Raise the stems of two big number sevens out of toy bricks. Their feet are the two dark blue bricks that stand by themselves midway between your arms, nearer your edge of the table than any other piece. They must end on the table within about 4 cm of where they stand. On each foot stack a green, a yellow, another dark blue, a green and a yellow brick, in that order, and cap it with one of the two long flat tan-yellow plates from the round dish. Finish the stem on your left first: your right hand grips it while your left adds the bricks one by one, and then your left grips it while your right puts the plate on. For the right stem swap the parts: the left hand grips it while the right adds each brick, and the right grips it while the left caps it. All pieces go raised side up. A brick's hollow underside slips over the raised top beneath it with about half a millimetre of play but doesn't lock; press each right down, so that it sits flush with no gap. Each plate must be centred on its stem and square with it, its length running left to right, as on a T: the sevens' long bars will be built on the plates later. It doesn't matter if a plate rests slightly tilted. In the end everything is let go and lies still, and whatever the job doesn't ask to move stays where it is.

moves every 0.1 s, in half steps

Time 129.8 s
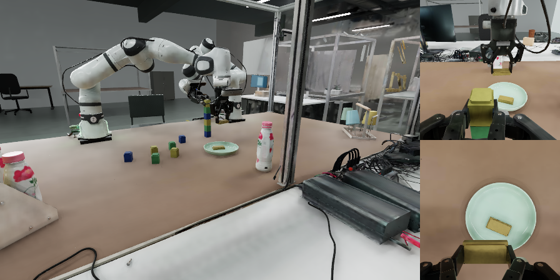C516 R516555530503600496421500439063e402470571 L497539582552529419416501446032e488452728

R454444558507504508490 L501506502
R449442559507504508490 L501506502
R446436565508506509490 L501506502
R449448552505504509490 L501506502
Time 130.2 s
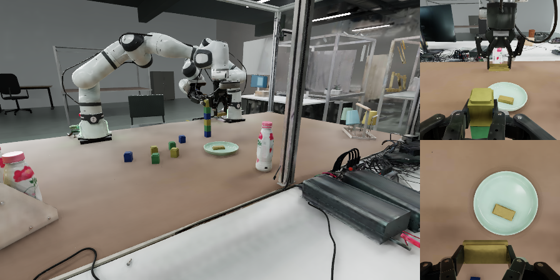C516 R514547538503600498420501441063e399464575 L497539582552529419416501446032e488452728

R449446554503504510490 L501506502
R444444555503502510490 L501506502
R443438560502502511490 L501506502
R447450548502502511490 L501506502
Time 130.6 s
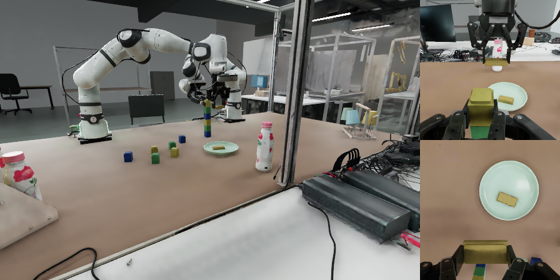C516 R511539547502600500419502442063e395458579 L497539582552529419416501446032e488452728

R447448551502502511490 L501506502
R443446553502502511490 L501506502
R442440558502502511490 L501506502
R446452546502502511490e465460523 L501506502
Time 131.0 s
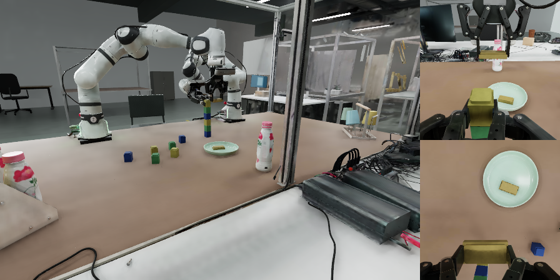C516 R508531556501600502418502443063e392454582 L497539582552529419416501446032e488452728

R444458555502502511490e463460527 L501506502
R444464562502504511490 L501506502
R442468577503504510490 L501506502
R448476562505502509490 L501506502
